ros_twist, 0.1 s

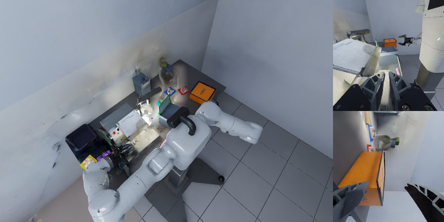R 121 -536 129, 94 -35 0, 0 0 100, 78. L 242 209 278, 5 -94 -33, -100 -2 -7, 7. Camera -181 348 1260, 38 -41 -83, -72 -69 1

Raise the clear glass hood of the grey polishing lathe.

right_twist: {linear: {x: -0.015, y: 0.000, z: 0.052}, angular: {x: 0.00, y: 0.00, z: 0.00}}
right_gripper: {position: 0.078}
left_twist: {linear: {x: 0.033, y: 0.003, z: -0.196}, angular: {x: -0.32, y: 0.11, z: -0.29}}
left_gripper: {position: 0.006}
